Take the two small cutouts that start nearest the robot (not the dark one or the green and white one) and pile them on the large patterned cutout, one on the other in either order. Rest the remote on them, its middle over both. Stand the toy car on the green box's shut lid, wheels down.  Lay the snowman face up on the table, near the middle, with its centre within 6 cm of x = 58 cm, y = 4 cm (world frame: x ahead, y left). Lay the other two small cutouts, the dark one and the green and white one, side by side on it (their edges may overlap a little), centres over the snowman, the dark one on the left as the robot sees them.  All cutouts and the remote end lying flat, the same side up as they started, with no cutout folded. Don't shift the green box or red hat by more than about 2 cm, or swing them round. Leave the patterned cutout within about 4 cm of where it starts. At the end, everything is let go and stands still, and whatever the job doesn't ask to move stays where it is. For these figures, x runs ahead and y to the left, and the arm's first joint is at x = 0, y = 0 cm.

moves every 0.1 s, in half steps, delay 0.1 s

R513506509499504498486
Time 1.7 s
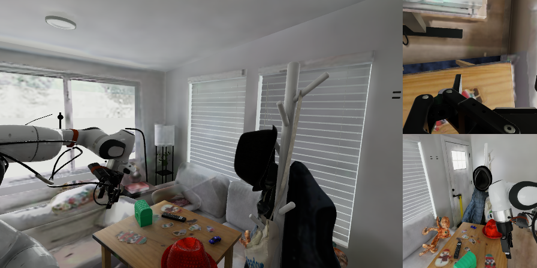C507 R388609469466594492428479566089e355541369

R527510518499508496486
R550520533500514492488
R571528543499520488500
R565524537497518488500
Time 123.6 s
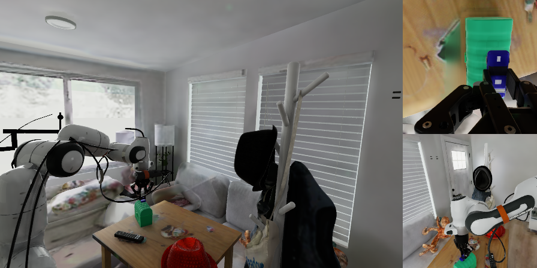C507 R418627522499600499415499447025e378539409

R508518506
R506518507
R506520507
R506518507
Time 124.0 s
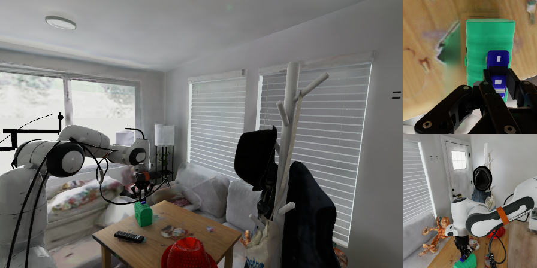C507 R419629522499600499415499447025e378539409

R506514507
R506510507
R506506509
R506504509
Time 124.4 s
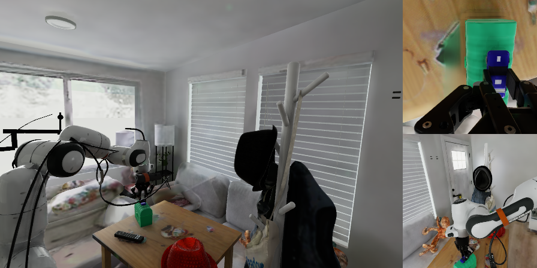C507 R419630522499600500415499447025e379539409

R504504507
R503502505
R503500503
R503498503
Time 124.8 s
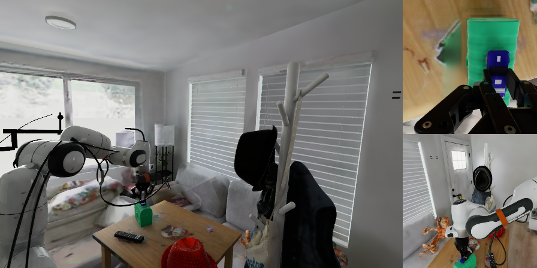C507 R419631523499600500416499446025e379539410

R503498503
R503498503
hold
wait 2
R500500500499500498523
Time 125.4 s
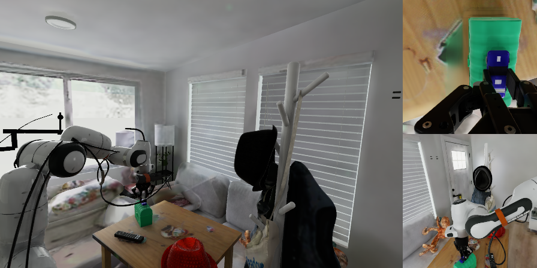C507 R419631523499600500416499446025e379539410

R499500498499500498523
R499500498499500498523
R499500498499500498516
R499500498500500500507
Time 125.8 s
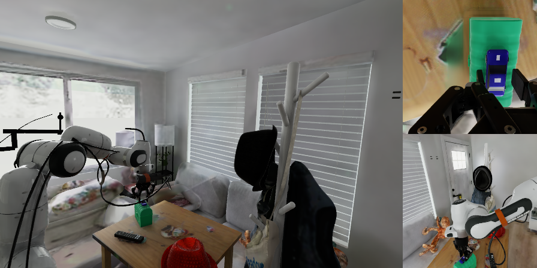C507 R419631523500600500416500446048e379539410

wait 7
R498484499
R498470499
R498442499
R497418495
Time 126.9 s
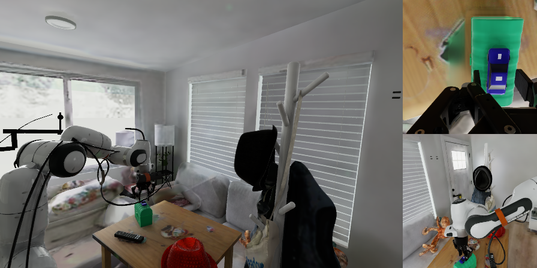C507 R420628524500600501416501446048e379539410

R496406491
R494402491
R493420489
R494438491
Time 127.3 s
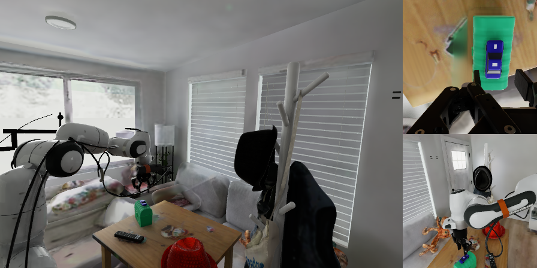C507 R420615524501600501416502446048e378539408

R494466491
R494484493
R492494494
R492498494
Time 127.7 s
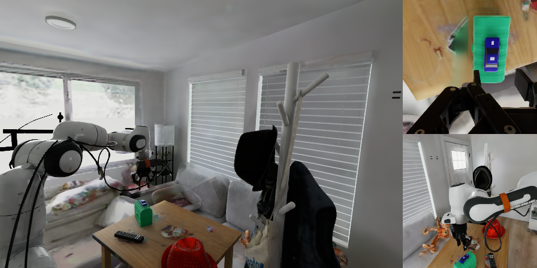C507 R420611524502600501416502446048e378538408

R492498494
R494498493
R495496495
R496498499
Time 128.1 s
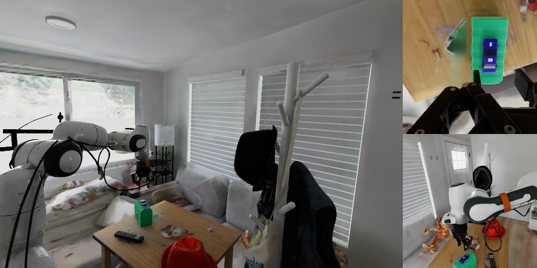C507 R420611523501600500416501446048e378538408

R496498501
hold
hold
hold
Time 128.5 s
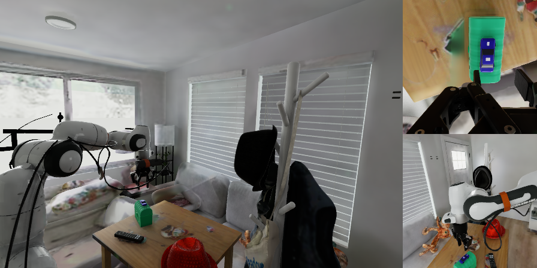C507 R419610523500600500416500446048e378538408

hold
hold
hold
hold
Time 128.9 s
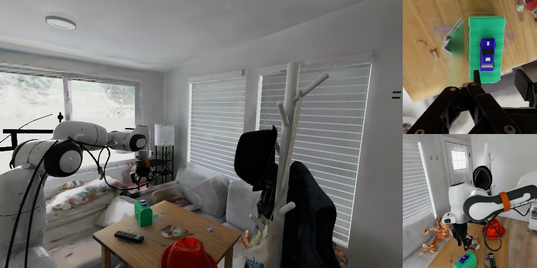C507 R419610523500600500416500446048e378538408

hold
hold
hold
hold
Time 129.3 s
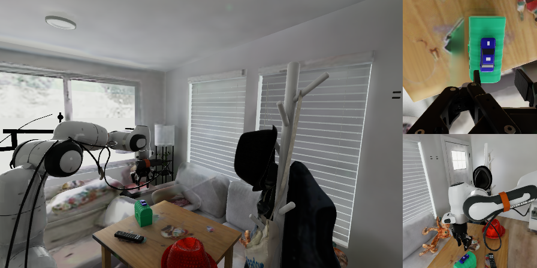C507 R419610523500600500416500446048e378538408

hold
hold
hold
hold
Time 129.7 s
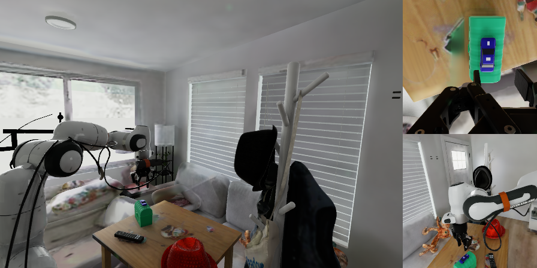C507 R419610523500600500416500446048e378538408

done
